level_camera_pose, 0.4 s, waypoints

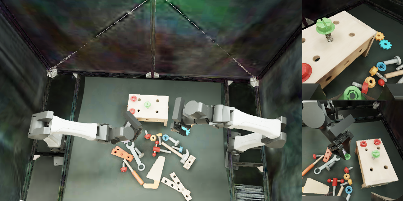R 101 1083 336, -75 64 17, 21 -1 98, 74. L -74 1247 345, 62 60 50, 66 -6 -75, 31. Camera 1347, 0 93 38, 100 0 0
R525771334425564517521499598074 L482812336562560550566494425031

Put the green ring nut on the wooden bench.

L484794348571562533544498410000
